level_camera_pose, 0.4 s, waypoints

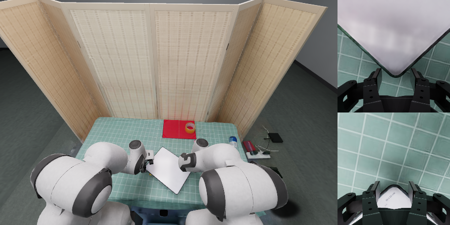R 181 993 401, -3 100 -2, 16 -1 -99, 44. L -175 994 398, 4 100 1, 15 0 -99, 44. Camera 1063, 0 72 70, 100 0 0
R545748350497600498516499401044 L456748350504600501515500401044

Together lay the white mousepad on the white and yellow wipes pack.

R541749348495600499516500401044 L462749346505600501516500401044
